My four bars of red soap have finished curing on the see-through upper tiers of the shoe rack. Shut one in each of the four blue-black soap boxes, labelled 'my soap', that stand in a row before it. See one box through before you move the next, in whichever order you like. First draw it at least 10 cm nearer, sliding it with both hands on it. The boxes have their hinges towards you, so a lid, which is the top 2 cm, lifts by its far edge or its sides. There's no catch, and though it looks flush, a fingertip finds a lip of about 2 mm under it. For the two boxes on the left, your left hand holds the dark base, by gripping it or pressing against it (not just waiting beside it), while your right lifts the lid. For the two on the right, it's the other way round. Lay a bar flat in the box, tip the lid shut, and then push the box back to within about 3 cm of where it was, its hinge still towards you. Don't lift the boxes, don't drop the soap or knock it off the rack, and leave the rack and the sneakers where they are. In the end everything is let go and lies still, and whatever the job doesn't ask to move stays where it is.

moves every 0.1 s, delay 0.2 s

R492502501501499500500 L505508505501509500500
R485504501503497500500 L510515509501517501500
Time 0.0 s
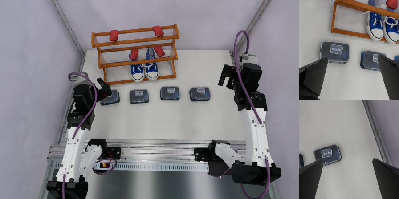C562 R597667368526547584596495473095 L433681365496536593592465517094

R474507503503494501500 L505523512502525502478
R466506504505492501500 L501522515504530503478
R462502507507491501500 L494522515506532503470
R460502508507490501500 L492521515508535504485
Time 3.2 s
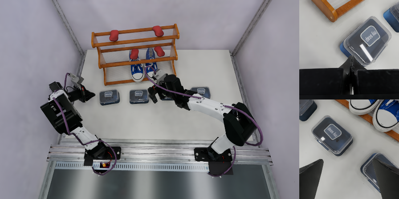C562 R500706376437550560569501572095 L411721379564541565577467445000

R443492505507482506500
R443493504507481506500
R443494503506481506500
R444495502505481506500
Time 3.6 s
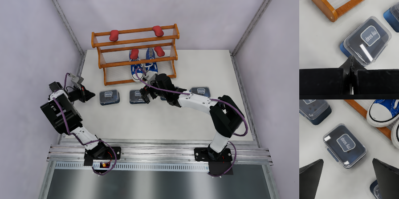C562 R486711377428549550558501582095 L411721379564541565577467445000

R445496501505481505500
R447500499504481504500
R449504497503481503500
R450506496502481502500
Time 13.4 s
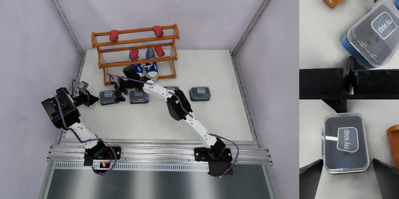C562 R439730382410544491491501600095 L413735379564541565577467446000

R501502500500500500482 L507501508501499503500
R501502500500500500485 L509497506501499504500
R497493493502499503485 L509498494501498504500
R494483486504498505485 L508499483500497504500
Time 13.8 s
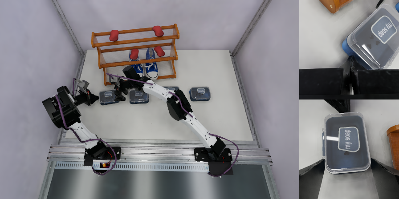C562 R439730382410544491491501600086 L414734382564540566577469444000

R495484478505499505490 L511500468500498502500
R497484470504500504490 L515501457498499499500
R498487460503500503490 L518501450498499497500
R498489453502500502490 L518501446499499496500
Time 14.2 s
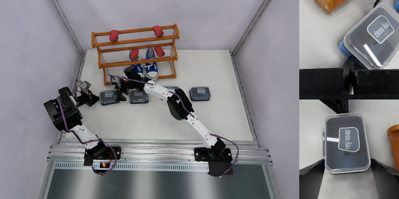C562 R440730380410542491490500600086 L416734377562541567578472445000

R499490449502499501490 L520501444499499496500
R500491448501498501490 L521502444499499496500
R501492447 L523502443498499496500
R502493446500497501490 L526502443498499495500
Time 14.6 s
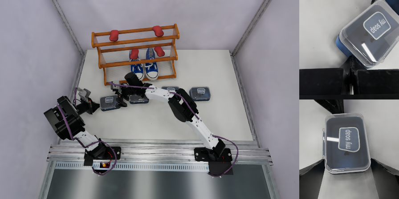C562 R442730369410542490489499599086 L418734364560541569580472447000

R503494449501497500490 L526503446498500495500
R504495451502497500490 L526503450498500495500
R502491465510498501490 L521503464497500495500
R501486476518499503490 L517503475497499496500
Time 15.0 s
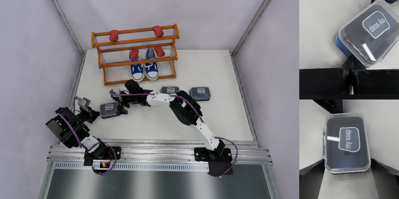C562 R443730357410542488486498599085 L420734351557540572582472450000

R499482484525499504490 L515503484497500496500
R499478486529500506490 L514503486497500496500
R500476486532500507490 L514503487497500496500
R500475486533500507490 L514503488496499496500
